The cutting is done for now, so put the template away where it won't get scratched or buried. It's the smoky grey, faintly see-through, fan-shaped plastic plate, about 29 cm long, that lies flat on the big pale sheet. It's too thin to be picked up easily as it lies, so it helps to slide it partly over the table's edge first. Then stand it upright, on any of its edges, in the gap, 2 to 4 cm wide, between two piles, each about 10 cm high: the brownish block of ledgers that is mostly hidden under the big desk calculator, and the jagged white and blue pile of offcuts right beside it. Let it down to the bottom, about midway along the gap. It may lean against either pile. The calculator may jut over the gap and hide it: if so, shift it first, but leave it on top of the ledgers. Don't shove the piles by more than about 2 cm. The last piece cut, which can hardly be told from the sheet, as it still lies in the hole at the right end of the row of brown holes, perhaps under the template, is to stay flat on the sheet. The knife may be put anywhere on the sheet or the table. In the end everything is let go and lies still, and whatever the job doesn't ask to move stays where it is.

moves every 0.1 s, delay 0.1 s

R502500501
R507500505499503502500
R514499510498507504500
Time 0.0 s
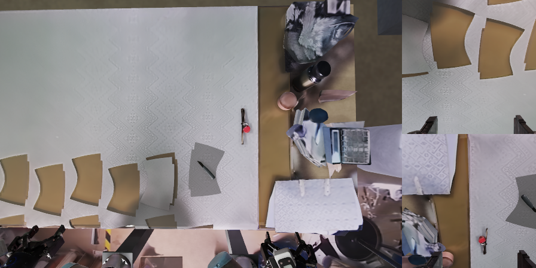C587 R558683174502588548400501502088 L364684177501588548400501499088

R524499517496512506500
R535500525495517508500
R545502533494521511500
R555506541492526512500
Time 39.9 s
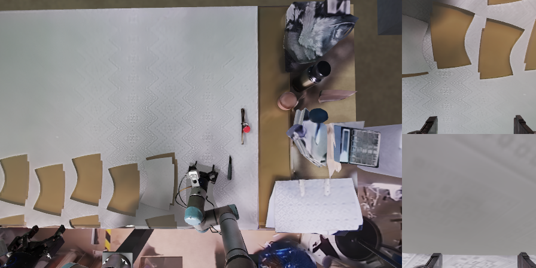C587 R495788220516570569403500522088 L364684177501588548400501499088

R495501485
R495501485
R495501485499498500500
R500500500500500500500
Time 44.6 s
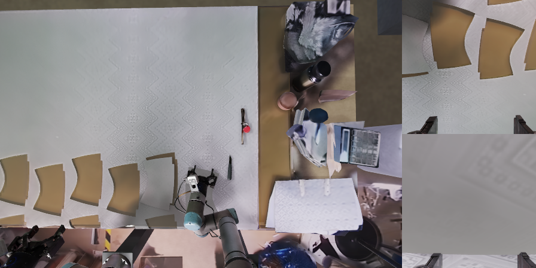C587 R493788215515570570402500521088 L364684177501588548400501499088

R495501486499498500500
R495501486
R495501486
R495501486
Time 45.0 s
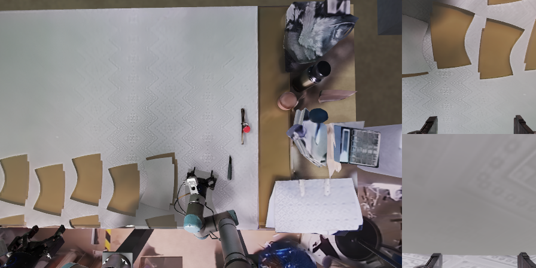C587 R493788213514570570402500520088 L364684177501588548400501499088

R495501485
R500500500
hold
R502500507
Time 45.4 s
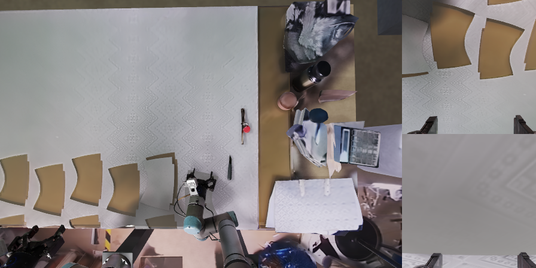C587 R492788211514570570402500520088 L364684177501588548400501499088

R503500512
R504500515
R505500519
R505500518
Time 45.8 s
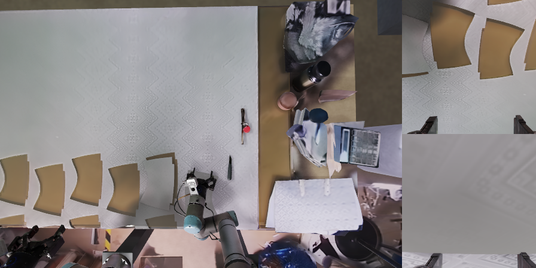C587 R492788212514571569402500519088 L364684177501588548400501499088

R504500514
R502500508
R501500503
hold
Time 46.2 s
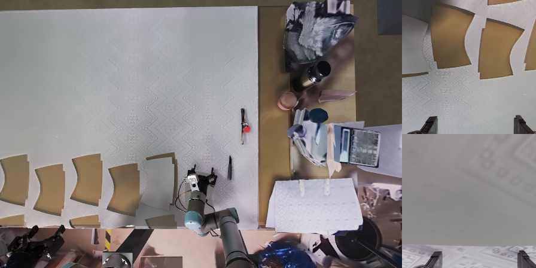C587 R493788216514571569402500519088 L364684177501588548400501499088

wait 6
R499500497
R499501495
R498501493
R497501491
R496501489
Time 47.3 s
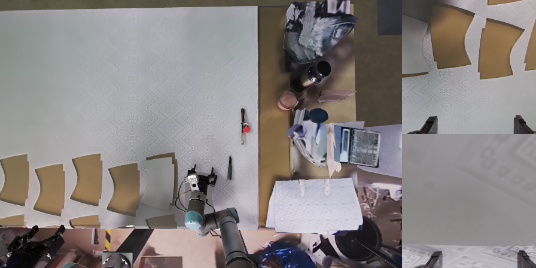C587 R493788216514571569402500519088 L364684177501588548400501499088

R496501488
R496501486
R496501486
R496501485
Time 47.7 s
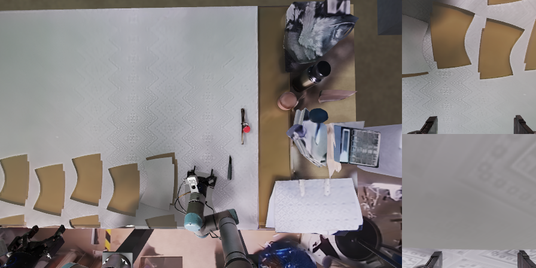C587 R493788214514570570402500519088 L364684177501588548400501499088

R496501485500499500500
R496501485
R496501485
R496501485
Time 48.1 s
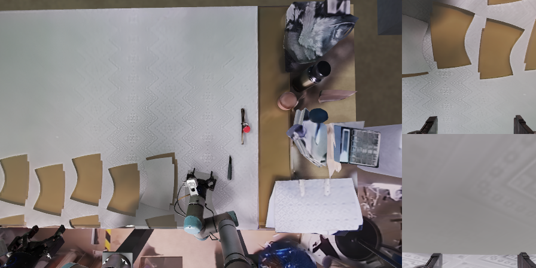C587 R492788211514570570402500519088 L364684177501588548400501499088

R500500500
hold
R500499502
R500499502
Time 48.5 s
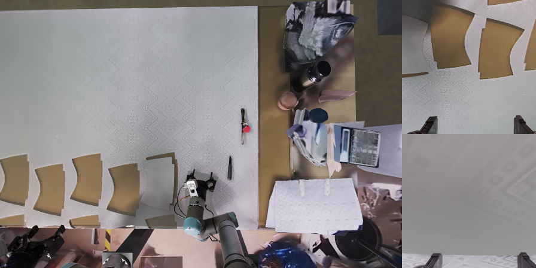C587 R492788210514570570402500519088 L364684177501588548400501499088

R500498501
R500497499
R500497499
R500497499
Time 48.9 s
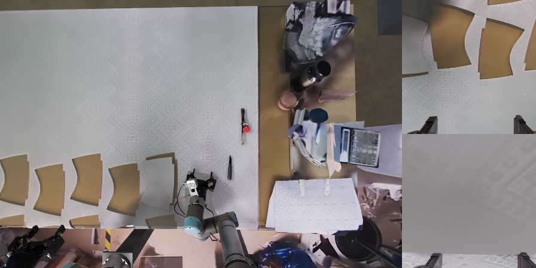C587 R492788211513571570402500519088 L364684177501588548400501499088

R500497499
R500497499
R499497500
R499498500
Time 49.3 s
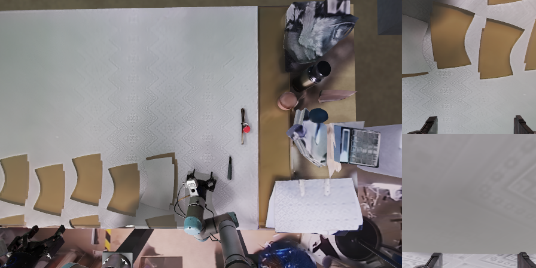C587 R492788210513571569402500519087 L364684177501588548400501499088

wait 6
R500501498
R499501495
R499501492
R498502490
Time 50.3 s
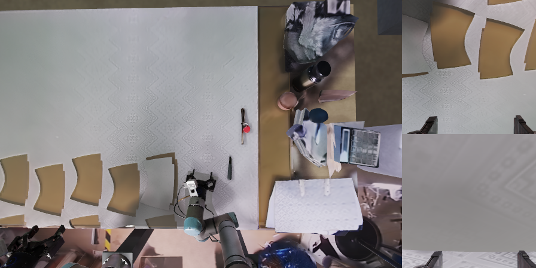C587 R492787210513570570402500518087 L364684177501588548400501499088

R498502489
R497502489
R497501488
R497501488
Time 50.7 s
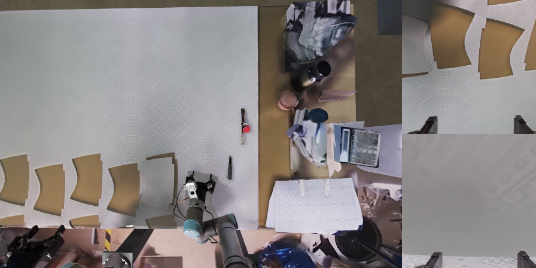C587 R491787208513570570402500518087 L364684177501588548400501499088

R498501487
R498501487
R498501487
R498501487
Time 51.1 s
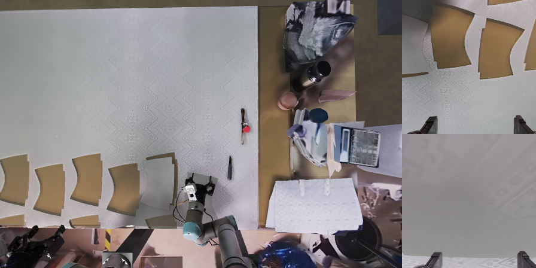C587 R491787205513570570402500518087 L364684177501588548400501499088

R497501487
R497501487
R498501487
R498501487
